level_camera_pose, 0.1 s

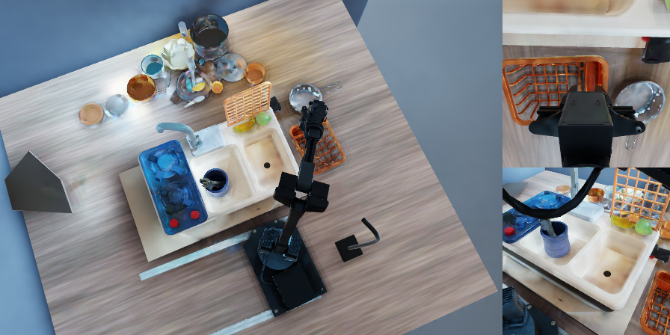R 151 1097 392, -2 100 5, -40 -6 91, 25. Camera 1131, -1 97 25, 100 1 0
R538774348498600505460494591025

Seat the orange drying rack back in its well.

R538776348498600503460496591026
